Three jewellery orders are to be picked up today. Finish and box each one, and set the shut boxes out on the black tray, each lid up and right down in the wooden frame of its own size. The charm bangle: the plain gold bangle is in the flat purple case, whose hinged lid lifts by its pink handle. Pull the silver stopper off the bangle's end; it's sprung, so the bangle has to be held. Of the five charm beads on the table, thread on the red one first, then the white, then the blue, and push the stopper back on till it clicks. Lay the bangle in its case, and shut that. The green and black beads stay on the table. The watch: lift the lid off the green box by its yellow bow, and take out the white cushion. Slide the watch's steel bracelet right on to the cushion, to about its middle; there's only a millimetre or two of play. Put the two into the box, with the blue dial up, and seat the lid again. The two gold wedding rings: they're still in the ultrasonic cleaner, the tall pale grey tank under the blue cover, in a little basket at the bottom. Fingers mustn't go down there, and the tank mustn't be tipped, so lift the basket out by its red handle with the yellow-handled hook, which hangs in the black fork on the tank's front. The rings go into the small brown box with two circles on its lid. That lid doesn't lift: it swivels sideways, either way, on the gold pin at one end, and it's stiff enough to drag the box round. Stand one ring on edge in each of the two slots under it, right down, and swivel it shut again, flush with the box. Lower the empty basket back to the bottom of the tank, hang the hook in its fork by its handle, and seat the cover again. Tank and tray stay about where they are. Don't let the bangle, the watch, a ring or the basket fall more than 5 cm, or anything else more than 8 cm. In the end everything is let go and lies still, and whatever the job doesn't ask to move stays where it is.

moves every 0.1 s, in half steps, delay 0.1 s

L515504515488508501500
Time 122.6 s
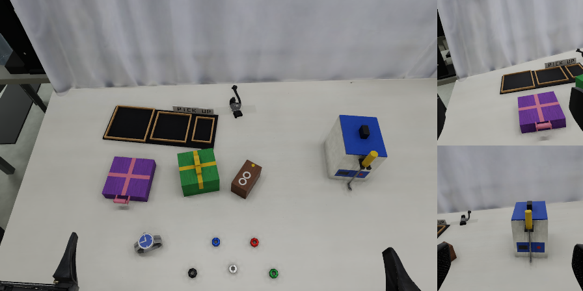C556 R577611278496514599599511502099 L432610285504510599599515495100

L529508529476514501500
L542506538472520499500
L548502540476520499500
L584518572456530498460
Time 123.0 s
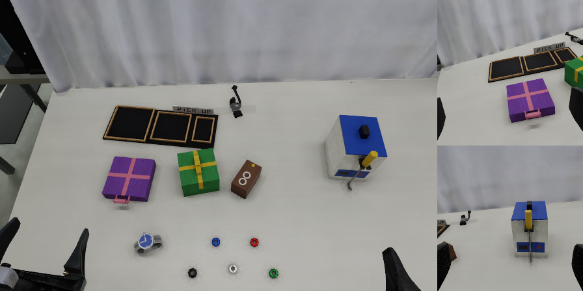C556 R577611278496514599599511502099 L436613289510525596598515486100

L577518564460522500460
L615530592442526499469
L604530585448514499472
L594532577452506502480
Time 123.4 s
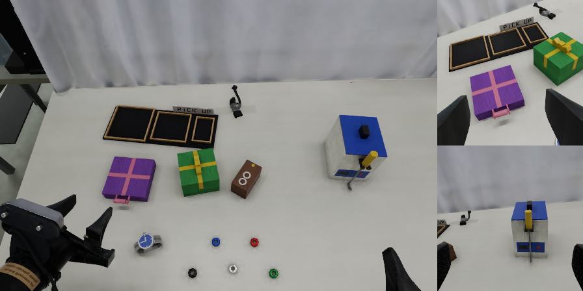C556 R577611278496514599599511502099 L453618303525554580594507466048

L586542574452486504481
L592550581444474507489
L601554587444458507494
L604556583446448507500
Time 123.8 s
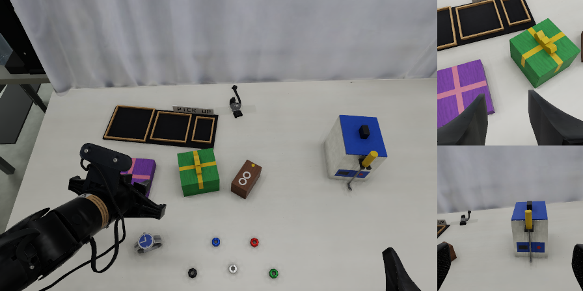C556 R577611278496514599599511502099 L466624315518573566596502471030

L602554575452438500500
L596552571456434496500
L581550552464442494500
L568546535468452496500
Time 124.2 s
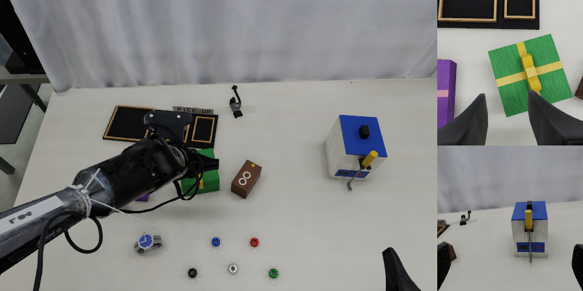C556 R577611278496514599599511502099 L484633330500588548600500501029

L541532512480470497500
L520516499488484499500
L506506494494494500500
L504502494
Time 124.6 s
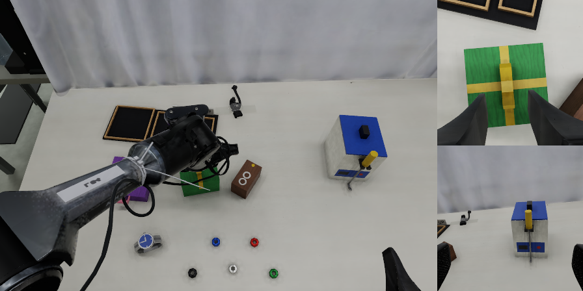C556 R577611278496514599599511502099 L490638333494592538598499517029

L504502494
L504502494
L504502496
hold
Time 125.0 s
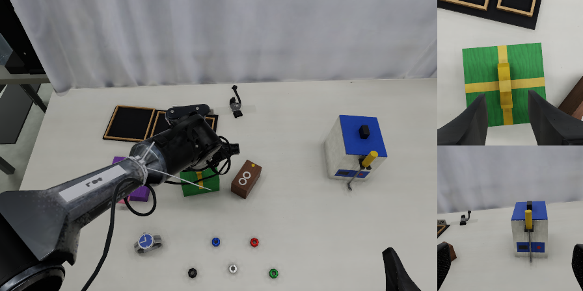C556 R577611278496514599599511502099 L491638333494592538598499517029

hold
hold
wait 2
L495520510500498500500
L489540519
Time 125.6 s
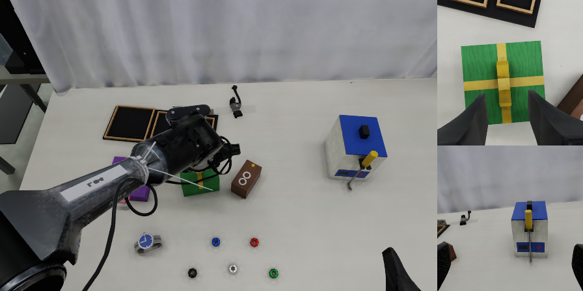C556 R577611278496514599599511502099 L491638333494593537598499518029

L489552523
L489554527
L491536520
L493518514
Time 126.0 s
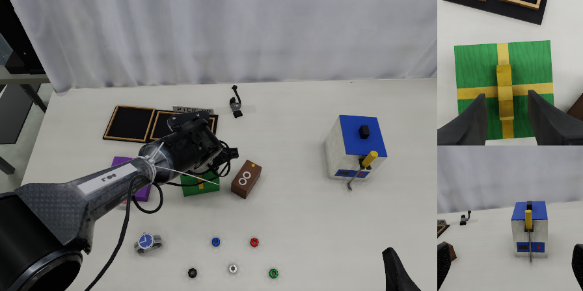C556 R577611278496514599599511502099 L490646335493593535598500519029

L494506508
L494502508
L492502506
L494502506
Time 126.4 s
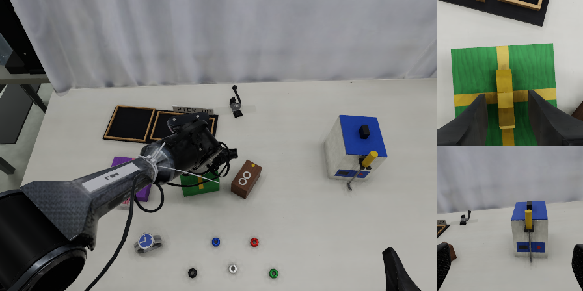C556 R577611278496514599599511502099 L490647335493593536598500519029

L496502504
hold
L500500500502498500476
L500500500500498500476
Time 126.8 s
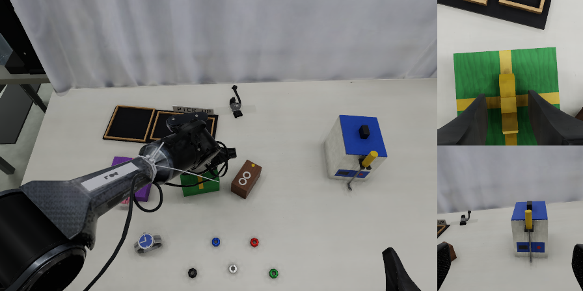C556 R577611278496514599599511502099 L489647336493593537598500519017

L500500498500500500488
L500500498500500500494
L500500498500500500494
L500500498500500500494
R487502511494494500500 L500478498
R475504521488486499500 L498454496
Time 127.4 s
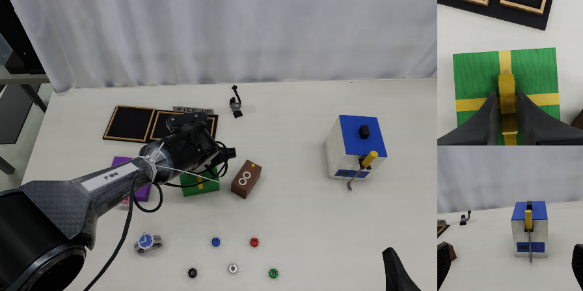C556 R577612278496515599599511503099 L489647336493593537598500519012

R423518554472464493500 L458440498500504500490
R378526580459446490500 L422426500500506500490
R378518578467450490492 L380440500500508500490
R399506563480464491492 L354460497500508500490
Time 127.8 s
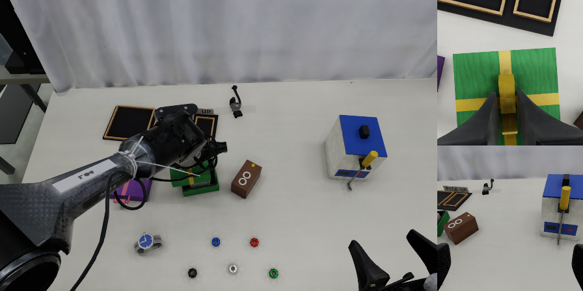C556 R561618287474538589596510525096 L479639336493593537598501517012

R403512565484470491478 L346482496500506498490
R388522574479466489482 L350492500502506496490
R374532585475466489477 L352496504504506498490
R370536587473470489485 L352498508504508498490
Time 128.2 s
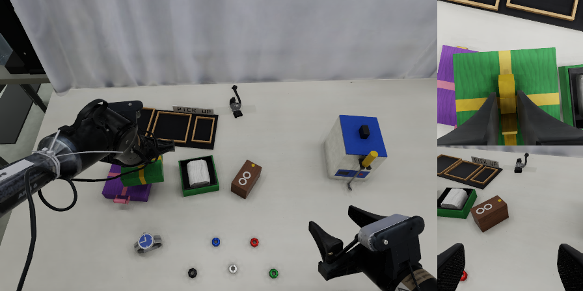C556 R545623298463552577592508539069 L452638335493594535599501516012

R388534574475478489488 L352498510504510498490
R407532557479484489495 L350496510506510498490
R387546570471494483500 L372510505506504498490
R358562589463500478500 L394522501508498500490
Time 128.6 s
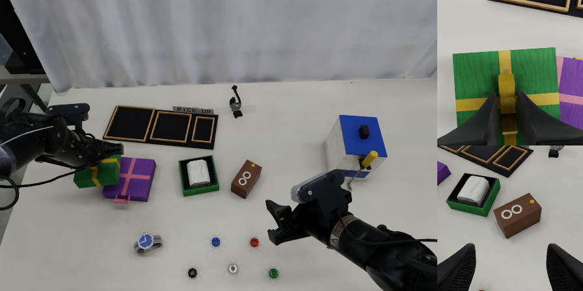C556 R527630310459566563588509547057 L426641335495594534599501512012

R353566594465512476500 L426524500506494500490
R368564585471522477500 L448522503506494498490
R388562574479532479500 L468524502504494498490
R395560569483540481500 L480526501504494498490
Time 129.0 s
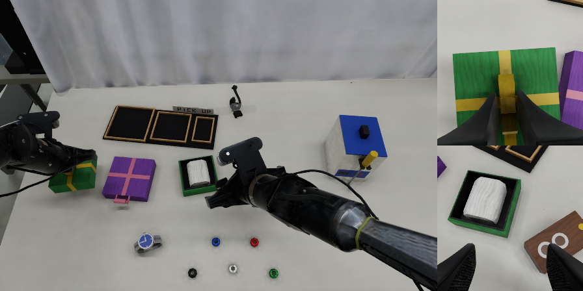C556 R504642325473581553592506538057 L416645334494593536599500516012

R420548548489536487500 L484536501502492498490
R444536531495528490500 L484542501502490498490
R467522516498520492500 L490542503502492498490
R475514513500514494500 L494540504504494498490
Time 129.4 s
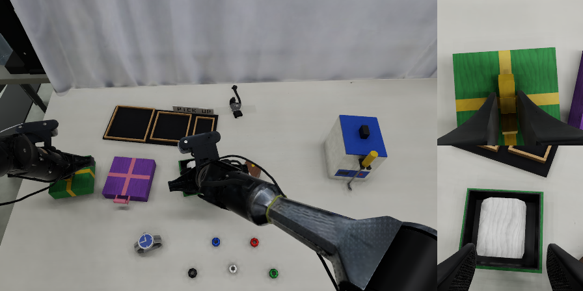C556 R493649331486584552597502522057 L414651333493593536598500518012

R486504507502508496500 L496524506
R492500504 L496510506
R498496502 L498502506
R498494504 L500500504
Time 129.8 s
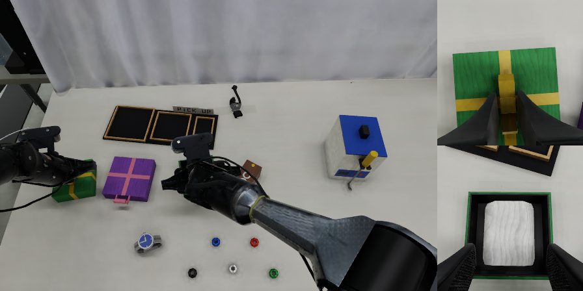C556 R490651332490585552598500518057 L413654333493593537598500520012

R498494502
R498494502
R498496502
hold
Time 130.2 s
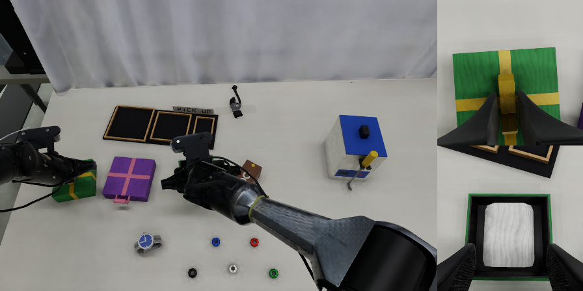C556 R490650332491584553598500518057 L413654333493593537598500520012

hold
hold
hold
R498520494 L502500502500500500519
R497540486498502500500 L502500502500502500519
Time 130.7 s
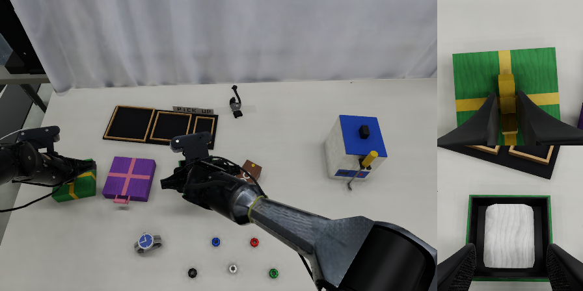C556 R490651332491584553598499518057 L413654333493593537598499520013

R498550496 L503466488500500500514
R500554506 L505432476
R502538508 L505438476
R500520506 L503460480
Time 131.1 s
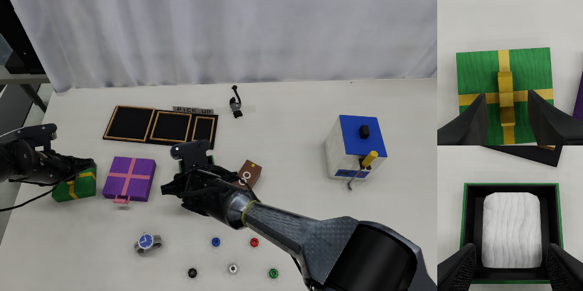C556 R490657331492585552599498517057 L414650332493592538598499521029

R502504506 L499484488
R502502504 L500490492
R502502504 L500490492
R502502504 L500490492
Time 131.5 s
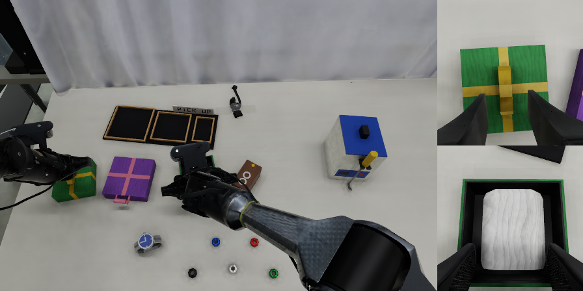C556 R489658332492585552598499517057 L414648331493593537598498521029

R504504504 L498492494
R504504502 L498496496
R504504502500502500482
R504504500500500498482
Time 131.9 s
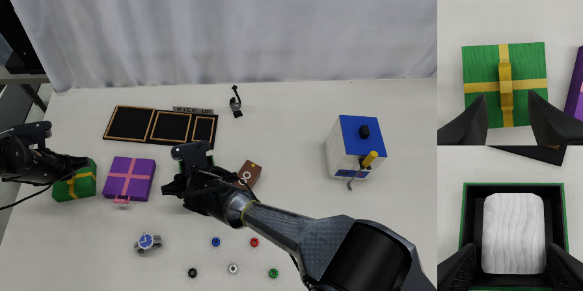C556 R489658332491584553598500517054 L414647331493593537598499521029

R502504498500500498491
R502504498498500498491
R502504498498500498491
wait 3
R502478498 L535500476488500497500
R502454498 L570502454476500493500
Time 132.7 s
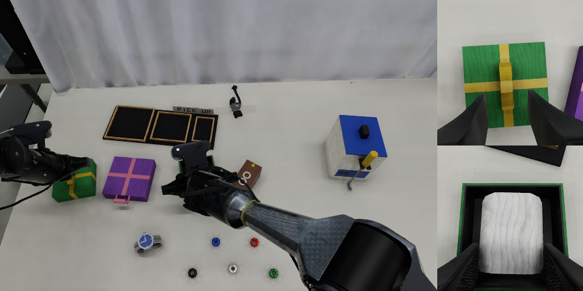C556 R489658332491585553598499518050 L414646330493593536598499521029

R497432478 L608504426463498490527
R490410458 L630506411455496490527
R480420415506498506490 L639504403451490488533
R471446369504494508490 L641502403451486486520
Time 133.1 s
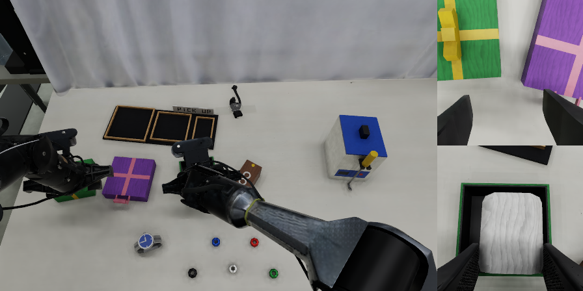C556 R491652329494586551599497516050 L431647319497598518598499522059

R470476341504494506490 L639502401451484484510
R470488337504494506490 L641506397451482482500
R468488339506494508490 L621516404455484486500
R468490339504494508490 L600524413460486492500
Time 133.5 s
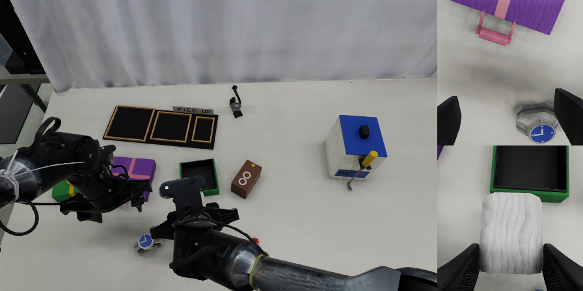C556 R488650303493586551598497519050 L453646304504600494596498529073

R448498352504490508490 L559520445474490495500
R431506365502486506490 L531514470484494497500
R413510410502480506490 L513510487492498498500
R403518451502478506490 L507508490494498498500
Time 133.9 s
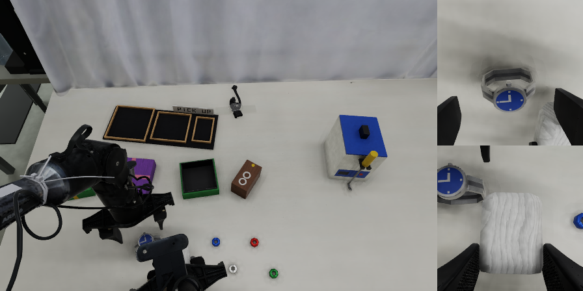C556 R480652279488585550597499526050 L462648297507598482594499533073

R427506482502484506490 L506508492494498498500
R458496494502490506490 L506508492494498500500
R478488495502496504490 L504506494
R482484497500498506490 L502504496
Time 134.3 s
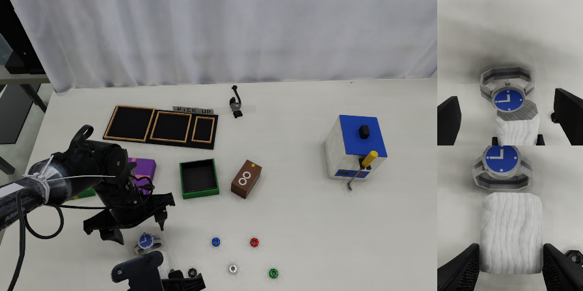C556 R471656276484585550595498532050 L462649296507598481594500534073

R484484497500496506490
R486484495
R488486497
R490486497
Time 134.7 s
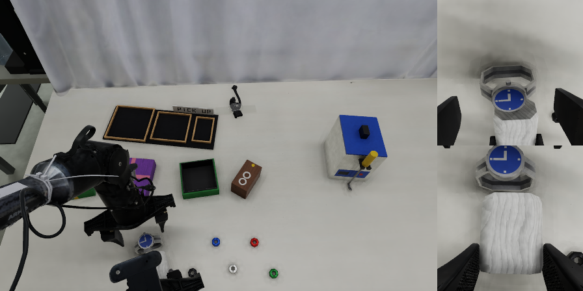C556 R471655276484585550594499533050 L462649295507598480594500534073

R492488496
R494492498
R496496498
hold
